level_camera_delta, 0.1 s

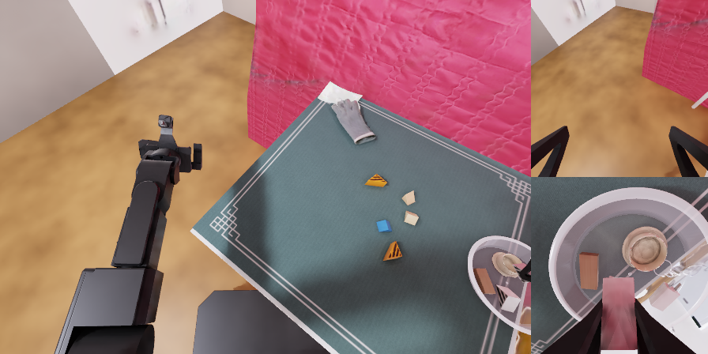R 614 577 75, -1 100 1, 100 1 9, 27. L -237 519 393, -9 54 84, 99 14 1, 99. Base. Camera 667, 0 87 50, 100 -1 0

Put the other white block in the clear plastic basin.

R509502457501492502488 L500500500500500500500 B500500500
